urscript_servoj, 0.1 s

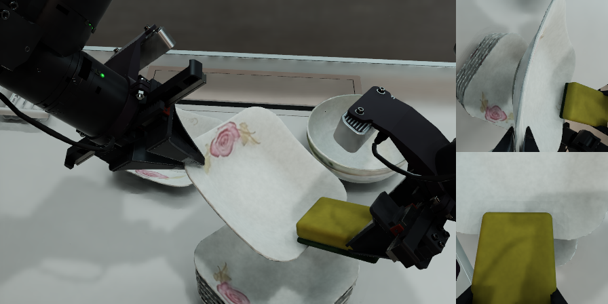R joints 20 80 82 -73 -26 -31, 250 -138 215, 10 51 -86, 83 -52 -21, 47. L joints -31 92 92 -58 27 -41, 301 35 240, 15 -65 -74, -1 -75 66, 7. Camera -25 -28 609, 67 5 -74, 8 -100 0
servoj([0.3509, 1.3980, 1.4317, -1.2757, -0.4475, -0.5443]) # right
rq_move(118) # right
servoj([-0.5464, 1.5994, 1.6062, -1.0057, 0.4770, -0.7138]) # left
rq_move(234) # left

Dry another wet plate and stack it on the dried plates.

servoj([0.3954, 1.4342, 1.4339, -1.2293, -0.4212, -0.4879]) # right
rq_move(248) # right
servoj([-0.5469, 1.5986, 1.6072, -1.0007, 0.4776, -0.7147]) # left
rq_move(255) # left
